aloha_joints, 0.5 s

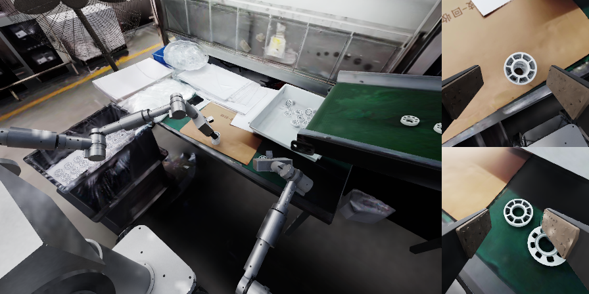R joints 135 -89 -76 -58 40 66 -38, 720 -248 41, 52 43 -74, 63 -77 0, 62. L joints 24 115 -85 -54 -6 78 -17, 686 58 86, 44 -22 -87, -43 -90 1, 78. Camera 150 -406 814, 51 38 -77, 60 -80 0
[0.415, 2.008, -1.486, -0.935, -0.113, 1.359, -0.294, 1.00, 2.349, -1.552, -1.319, -1.012, 0.706, 1.152, -0.661, 0.80]

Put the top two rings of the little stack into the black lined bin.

[0.374, 2.019, -1.485, -0.797, -0.115, 1.255, -0.292, 0.49, 2.403, -1.571, -1.316, -0.898, 0.706, 1.066, -0.696, 0.79]
